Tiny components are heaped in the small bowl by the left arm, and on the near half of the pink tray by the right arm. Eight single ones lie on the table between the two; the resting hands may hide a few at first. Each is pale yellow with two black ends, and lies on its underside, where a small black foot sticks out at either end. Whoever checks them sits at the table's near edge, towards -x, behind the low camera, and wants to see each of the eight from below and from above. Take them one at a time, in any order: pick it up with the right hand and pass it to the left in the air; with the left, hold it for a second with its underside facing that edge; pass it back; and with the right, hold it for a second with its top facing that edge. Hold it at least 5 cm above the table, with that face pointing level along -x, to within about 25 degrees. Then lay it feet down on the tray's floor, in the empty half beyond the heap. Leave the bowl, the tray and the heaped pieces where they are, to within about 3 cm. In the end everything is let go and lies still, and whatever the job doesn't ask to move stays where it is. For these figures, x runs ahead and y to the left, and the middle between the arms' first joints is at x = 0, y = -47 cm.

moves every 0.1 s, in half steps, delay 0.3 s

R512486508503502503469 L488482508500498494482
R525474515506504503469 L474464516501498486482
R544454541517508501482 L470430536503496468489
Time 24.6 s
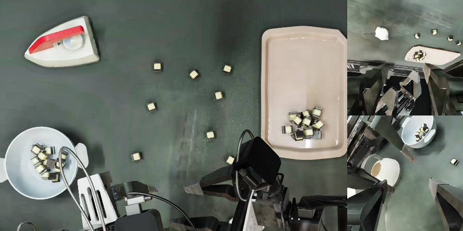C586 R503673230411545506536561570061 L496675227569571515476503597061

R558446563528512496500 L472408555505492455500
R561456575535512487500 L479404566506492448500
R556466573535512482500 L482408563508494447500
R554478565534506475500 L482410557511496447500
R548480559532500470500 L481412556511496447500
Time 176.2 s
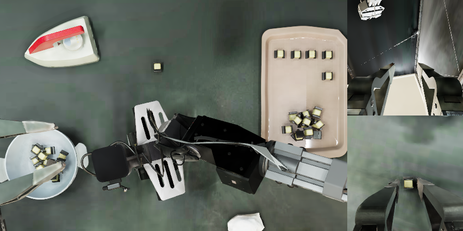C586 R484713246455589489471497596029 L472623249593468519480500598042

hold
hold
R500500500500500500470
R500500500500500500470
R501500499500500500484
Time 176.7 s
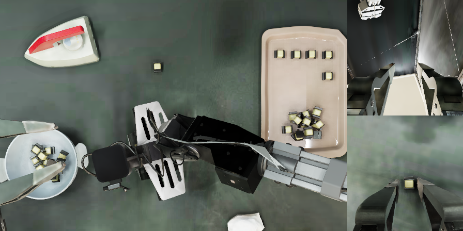C586 R484714246456589489471498596029 L472623249593468519480500598042

R500500500500500500488
R500500500500500500488
R500500500500500500488
R500474500
R500450500
R515418511496522496490
R523390522495544491490
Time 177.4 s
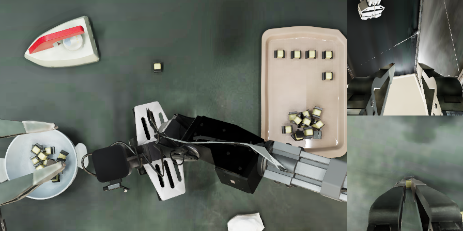C586 R484714246456589488470498595012 L472623249593468519480500598042

R535400533492562486490
R545424534491570481490
R547432539492572480490
R549432539492572480490
R549418542492574480490
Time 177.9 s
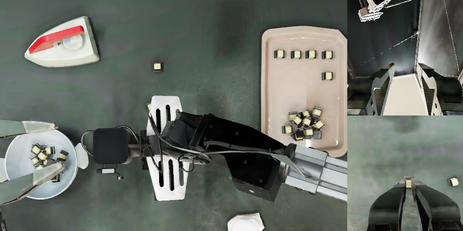C586 R490700249462593495500506600012 L472623249593468519480500598042

R551404543492574480490
R552388547492576480490
R555376548492576480490
R553366546492574480490 L517520504493500498500
R553362543492574480490 L534538507483500496500
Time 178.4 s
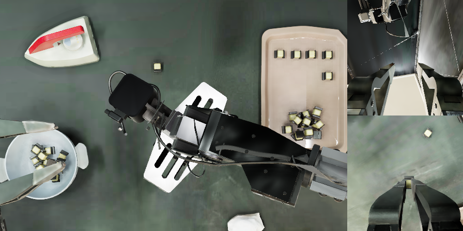C586 R501686254480598503557509582012 L472623249593468519480500598042

R549376539494564484490 L559568511472502493500
R544398536494554484490 L574588513465502491500
R531432528496540487490 L583598516461500490500
R524454524496530490490 L586594519461498490500
R515476519500518494490 L592582524462498489500
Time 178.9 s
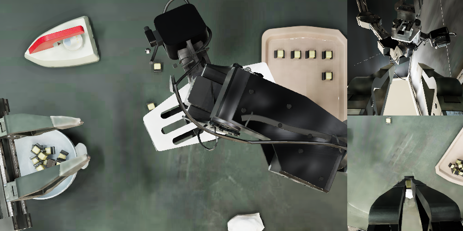C586 R512659260496600502592503540012 L479632252592469523480512597042

R509490513500510497490 L599574525465500489500
R505498512501506499490 L599544528475500490500
R505500512 L594514528483500491500
R504500513 L573488523493500493500
R504500513 L556476516
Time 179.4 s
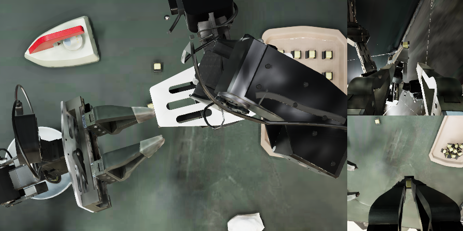C586 R515651262501600499597499526012 L499654257590472533480541589042

R505502512 L545472510
R504502507 L539468507
L532470503
L527472503
L517476498
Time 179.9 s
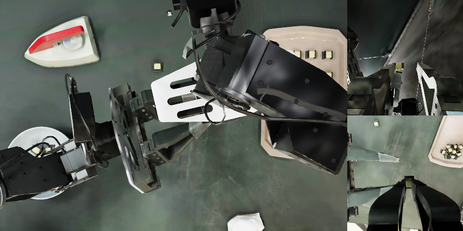C586 R515651263501600500597499524012 L512655262589473536480547586042

L509478495
L505476493
L505476493
L505478493
L503476492
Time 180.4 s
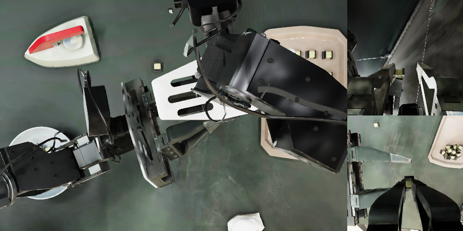C586 R515651263501600500597499524012 L516655264589473536480547586042

L502482493
L500484494
L499482499
L499484499
L499490499
L500496500
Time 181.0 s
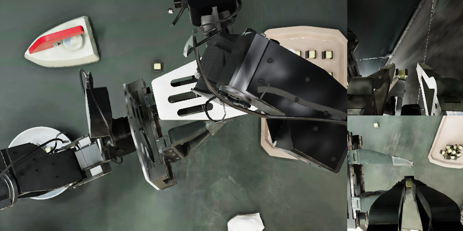C586 R515651263501600500597499524012 L517654263589472535481547586042

hold
hold
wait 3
L500500500500500500466
L500500500500500500466
L500500500500500500479
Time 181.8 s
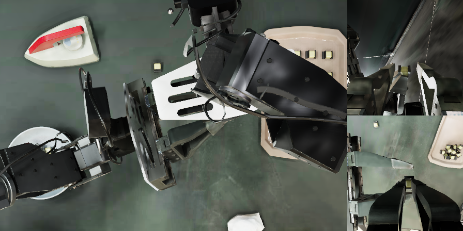C586 R515651263501600500597499524012 L517652263589471535481546587042

L499500501500500500492
L499500501500500500492
L499500501500500500492
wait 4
R500500500500500500518
R500500500500500500518
R500500500500500500514
hold
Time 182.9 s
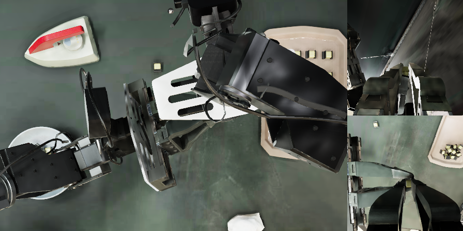C586 R516651263501600500597499524013 L517652263589471534482546587017

hold
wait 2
L502524490496500501490
L502544479492502500490
L498554480462508500490
L495558483435514497490
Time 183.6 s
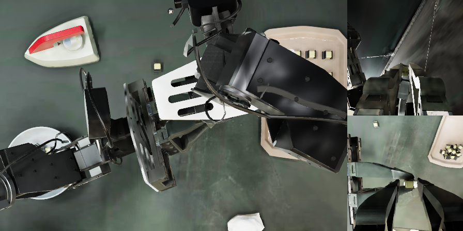C586 R516651263501600500597499524029 L517651263589470534482547587017

L489546494421514497490
L485528498420514495490
L485520498421514497490
L484522501421514497490
L484520504432512497490
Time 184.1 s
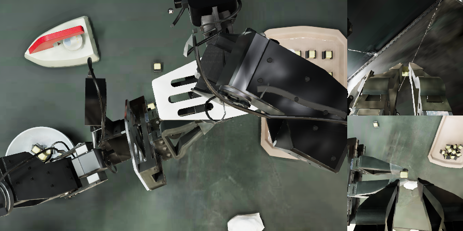C586 R516651263501600500597499524029 L515659260591481538491578562017

L483520508442510499490
L487518507459506500490
L490516507472504502490
L493512504484502504490
L494510505494500503490
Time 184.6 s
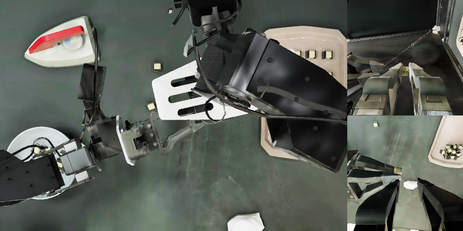C586 R516651263501600500597499524029 L513661259594497535500599510017

L497508506
L497510506
L497510506
L497510506
L498508504
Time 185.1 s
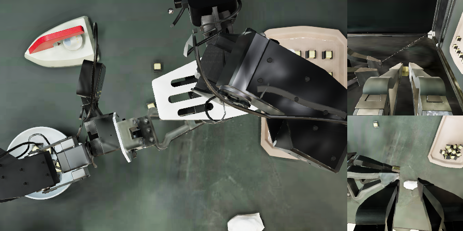C586 R516651263501600500597499524029 L512661260594500533500600500017

L499508501
L499506501
L499506501
L500506500
L501504501
L501504499
L501506499
hold
L501504499
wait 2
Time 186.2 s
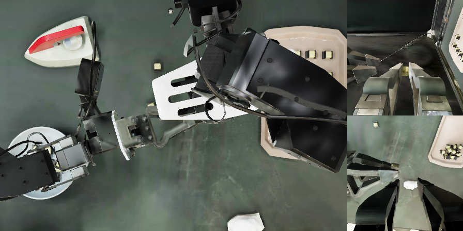C586 R516651263501600500597499524029 L511662260594500534500600500017

hold
hold
hold
hold
hold
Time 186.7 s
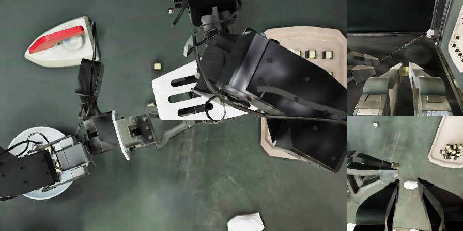C586 R516651263501600500597499524029 L511662260594500534499600500017

hold
hold
hold
hold
L501498501518500502490
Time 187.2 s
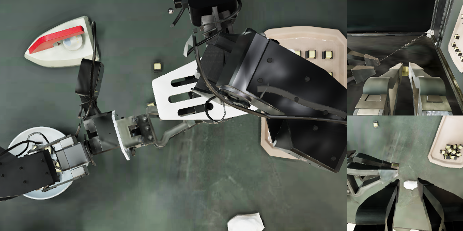C586 R516651263501600500597499524029 L511662260594500534499600500017

L503496506537498504490
L504494510558496507490
L505494512571496506490
L507490513576496506490
L508488517578496505490
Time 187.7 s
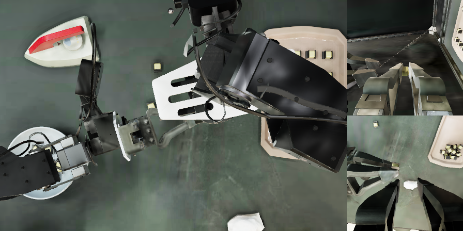C586 R516651263501600500597499524029 L512662260594498534497599516017

L508488517578496505490
L506488516578496505490
L506488516578494505490
L506488516579496506490
L508488514579496506490
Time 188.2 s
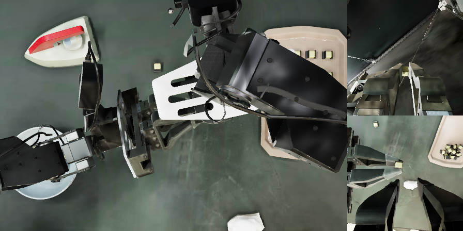C586 R516651263501600500597499524029 L513662263594484530490571570017

L506486516578496505490
L505488514578496505490
L505488514578496505490
L507488513576496506490
L507486513576496506490
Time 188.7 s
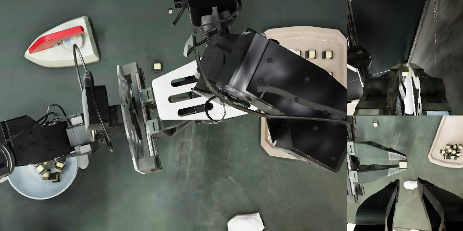C586 R516651263501600500597499524029 L514661265595474519485515598017

L508472503559498505490
L506462497541498503490
L505456490520500501490
L503444489507500496490
L503444489
